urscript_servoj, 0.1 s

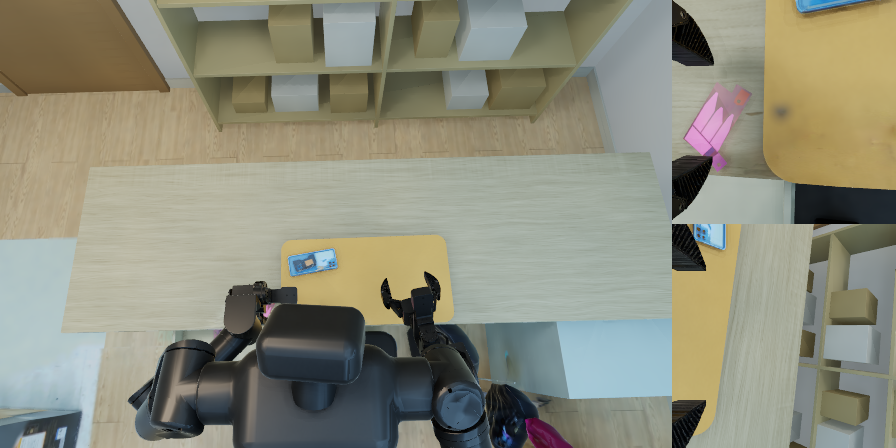R joints 58 -15 -3 -144 -9 23 -2, 277 -230 219, 83 11 -55, 15 -99 3, 105. L joints 13 31 -35 -114 -69 43 -77, 224 205 40, 1 0 -100, -100 -2 -1, 79. Camera 46 -44 1406, 31 1 -95, -2 -100 -1
servoj([1.0189, -0.2552, -0.0576, -2.5102, -0.1568, 0.4013, -0.0329]) # right
rq_move(0) # right
servoj([0.2254, 0.5425, -0.6196, -1.9834, -1.2042, 0.7483, -1.3484]) # left
rq_move(63) # left

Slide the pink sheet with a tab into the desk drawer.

servoj([0.2001, 0.5306, -0.6294, -1.9515, -1.1993, 0.7313, -1.3513]) # left
rq_move(61) # left
